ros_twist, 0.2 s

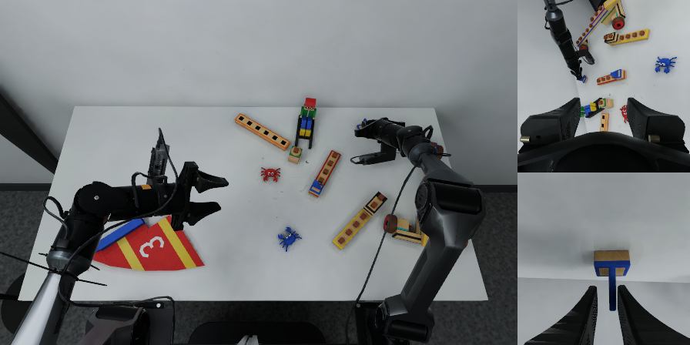R 555 -331 45, 69 14 -71, -21 98 0, 18. L 230 92 282, 29 -81 -52, -58 28 -77, 53. Camera -4 14 884, 42 -1 -91, 1 -100 1

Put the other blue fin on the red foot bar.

right_twist: {linear: {x: 0.018, y: 0.005, z: -0.019}, angular: {x: 0.00, y: 0.00, z: 0.00}}
right_gripper: {position: 0.017}
left_twist: {linear: {x: 0.000, y: 0.000, z: 0.000}, angular: {x: 0.00, y: 0.00, z: 0.00}}
left_gripper: {position: 0.052}
